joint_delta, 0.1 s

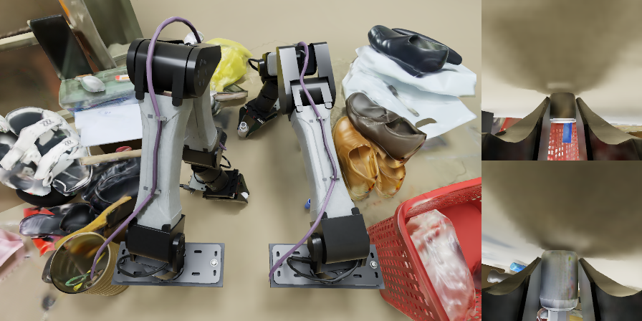R joints 8 168 126 -54 -22 50, 441 6 23, -13 36 -92, -69 -71 -17, 33. L joints -12 135 37 9 20 -92, 209 10 16, -6 -34 -94, 98 -18 0, 23. Camera -85 3 743, 49 2 -87, 1 -100 -1

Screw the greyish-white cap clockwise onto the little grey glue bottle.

R500495505489498503467 L500485495492495495477
